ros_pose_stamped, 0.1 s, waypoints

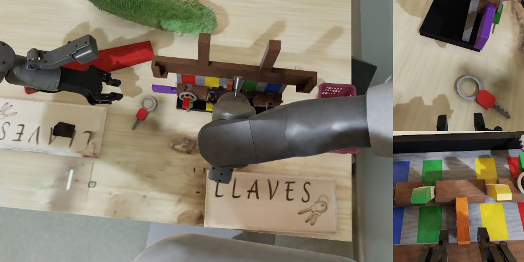R 410 32 163, 57 3 -82, -6 100 -1, 32. L 410 289 70, 20 -73 -66, -92 -37 13, 29. Camera 130 53 841, 27 5 -96, 17 -99 0
right_pose: {position: {x: 0.4099, y: 0.0318, z: 0.1626}, orientation: {x: -0.029, y: 0.954, z: 0.006, w: 0.299}}
right_gripper: {position: 0.0316}
left_pose: {position: {x: 0.4100, y: 0.2886, z: 0.0696}, orientation: {x: 0.770, y: -0.485, z: 0.306, w: 0.279}}
left_gripper: {position: 0.0291}

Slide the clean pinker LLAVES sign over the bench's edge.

right_pose: {position: {x: 0.3964, y: 0.0251, z: 0.1732}, orientation: {x: -0.061, y: 0.955, z: 0.016, w: 0.291}}
right_gripper: {position: 0.0318}
left_pose: {position: {x: 0.3987, y: 0.3196, z: 0.0611}, orientation: {x: 0.787, y: -0.454, z: 0.310, w: 0.280}}
left_gripper: {position: 0.0298}
